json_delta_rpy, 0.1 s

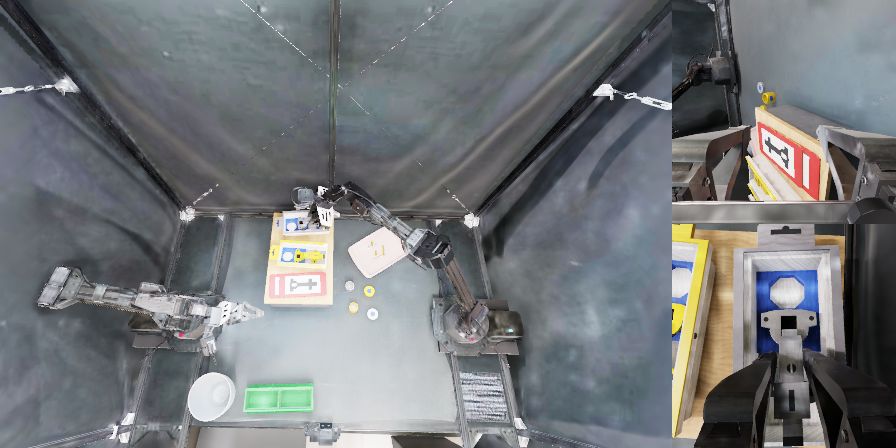R 338 75 153, -8 58 -81, 100 9 -3, 18. L -6 222 179, 0 -81 -58, 0 58 -81, 62. Camera -164 1 1135, 44 -2 -90, 1 -100 3

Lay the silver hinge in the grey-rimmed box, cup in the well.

{"right": {"position": {"x": 0.0, "y": 0.3, "z": -1.3}, "grip": 0.00}, "left": {"grip": 1.00}}
